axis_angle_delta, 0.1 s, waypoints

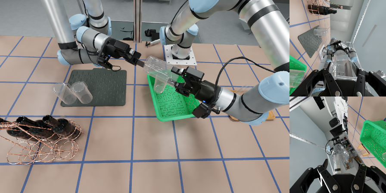R 447 40 351, 52 85 1, -39 24 -89, 88. L 515 148 350, -52 -85 0, 9 -5 99, 75. Camera 819 22 710, -50 6 -86, 2 100 6

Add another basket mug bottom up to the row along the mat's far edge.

right position: 2.5 4.0 -0.3; rotation: -0.04 0.88 0.46 0.1; gripper: 8.7
left position: -0.1 0.0 0.0; rotation: 1.00 0.08 0.01 0.2; gripper: 3.5
